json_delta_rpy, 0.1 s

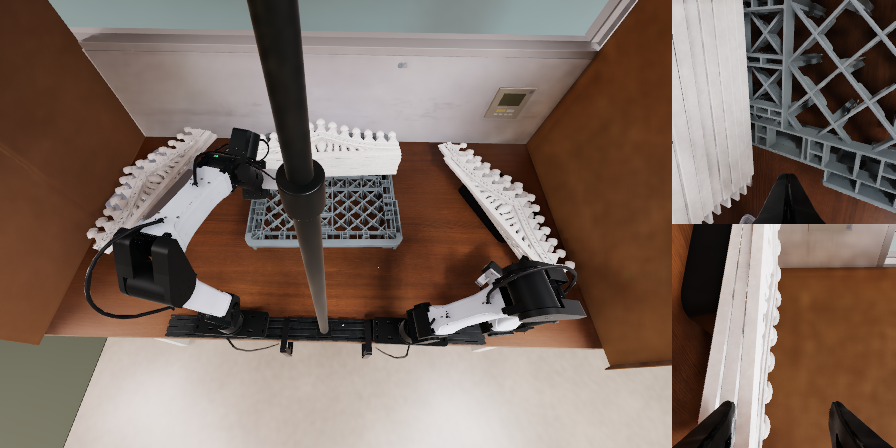R 188 -562 110, 93 -37 -9, 7 -6 100, 46. L 365 184 202, 51 -7 -86, -86 -8 -51, 0. Camera -145 -47 863, 50 2 -86, 5 -100 0

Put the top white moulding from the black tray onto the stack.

{"right": {"position": {"x": -12.9, "y": -7.7, "z": -1.3}, "rotation": {"roll": -0.1, "pitch": -0.5, "yaw": 0.0}}}
